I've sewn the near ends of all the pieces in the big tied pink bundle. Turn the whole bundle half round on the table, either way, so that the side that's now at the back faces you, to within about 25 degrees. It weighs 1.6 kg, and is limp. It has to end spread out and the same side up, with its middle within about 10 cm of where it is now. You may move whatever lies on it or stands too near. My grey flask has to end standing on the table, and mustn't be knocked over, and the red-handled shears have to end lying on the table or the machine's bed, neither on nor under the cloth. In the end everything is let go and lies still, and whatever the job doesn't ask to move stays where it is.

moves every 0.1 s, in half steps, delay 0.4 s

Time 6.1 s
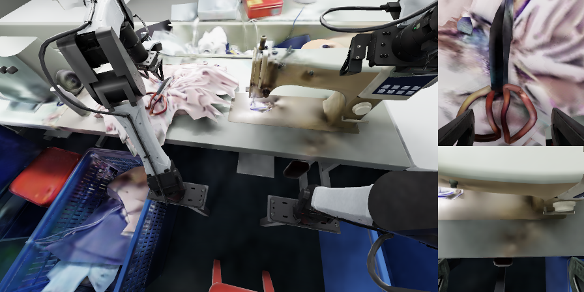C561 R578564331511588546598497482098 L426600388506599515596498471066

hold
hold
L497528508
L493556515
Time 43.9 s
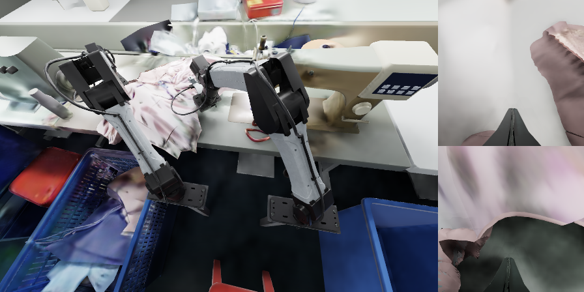C561 R472635375469591529580509560000 L362629403454584530558502581000

R475516550516502513500 L536510433473506479500
R471528538510500510500 L534496437477506480500
R468534533508500510500 L529482440483506481500
R462536530508498510500 L529472440485504481500
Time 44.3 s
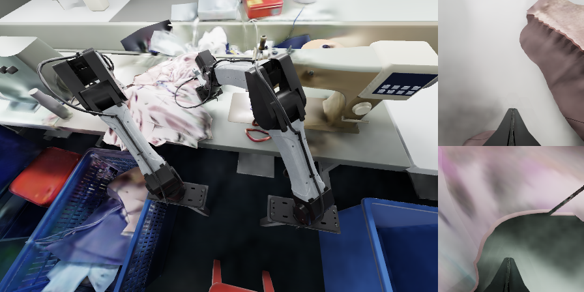C561 R472633390464583543583507556000 L365633390463592514556510582000

R459538527508498512500 L533468439483506481500
R455538525508496512500 L539466440492506486500
R453540524508496512500 L543464443503508494500
R447544523508494512500 L553462444509510497500
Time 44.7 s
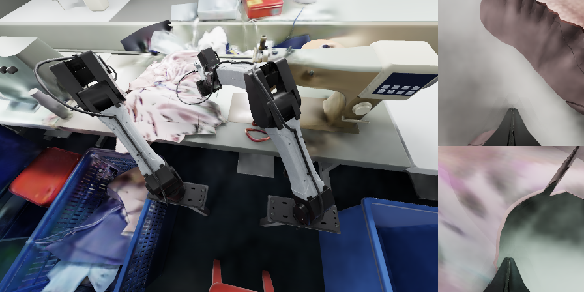C561 R471632402461574554584505553000 L372637376476597496558517580000

R439548522510494512500 L560462448511514498500
R463534479501492508500 L540464481511514498500
R491526437489492502500 L516466511512512500500
R521512392481492495500 L496470534512510502500
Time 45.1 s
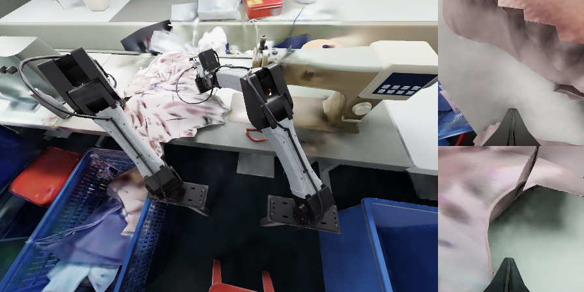C561 R467632412457564564585505553000 L378636361484598486558521579000

R537472371481492495500 L489468541514508502500
R526432363486492498500 L486468542514508502500
R512414364492492501500 L484470546513508504500
R489442354478486486500 L484474544513506504500
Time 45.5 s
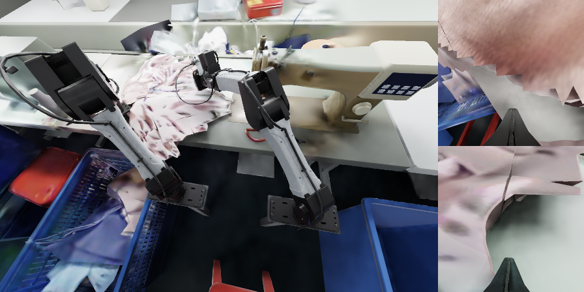C561 R465629417453554570585505553000 L384635353486598485560520577000

R475484343463480469500 L484478542513504504500
R465520333455476455500 L485480540513504506500
R456520338457474454500 L485480540515504507500
R458506357469474458500 L485480540515504507500
